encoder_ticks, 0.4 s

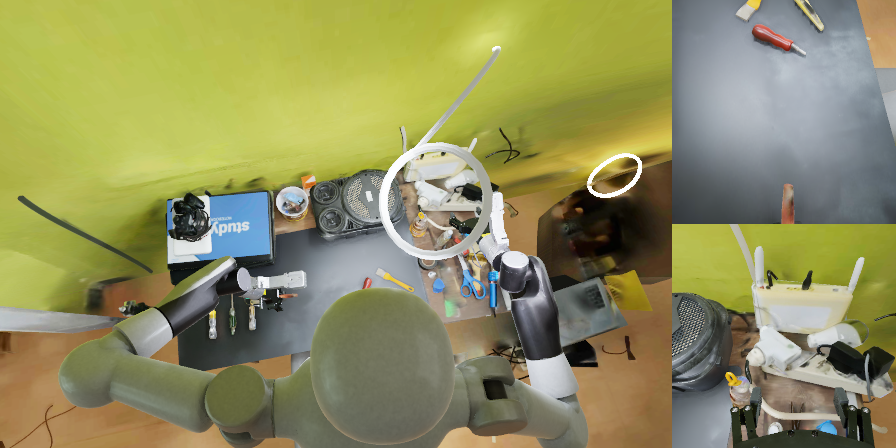R joints -18 44 15 -119 51 46 -4, 458 -332 212, 81 14 -57, 16 -99 -2, 69. L joints -71 71 107 -111 -27 25 -38, 287 207 71, 1 -38 -92, -100 -4 0, 12. Camera 33 40 1360, 34 0 -94, -6 -100 -2
1842,2552,2215,693,2624,2572,1997,69,1242,2851,3268,783,1738,2335,1618,12

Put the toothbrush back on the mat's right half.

1842,2552,2215,693,2624,2572,1997,69,1329,2763,3187,731,1488,2518,1908,0
